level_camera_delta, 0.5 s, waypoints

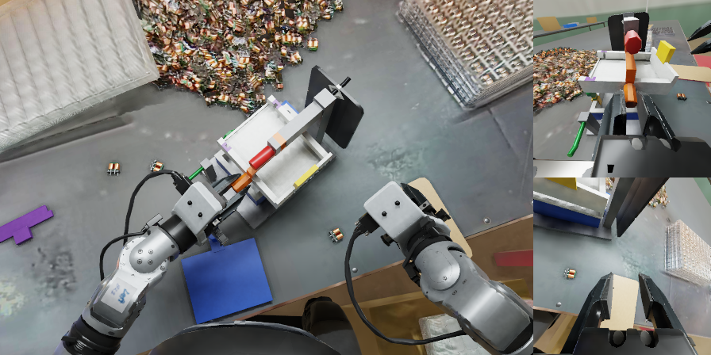R 183 602 149, -13 68 72, 70 -46 55, 34. L -39 613 171, 69 26 67, 68 10 -73, 16. Camera 718, 0 96 28, 100 0 0

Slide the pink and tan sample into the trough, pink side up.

R539540406558484461501 L500500500500500500484
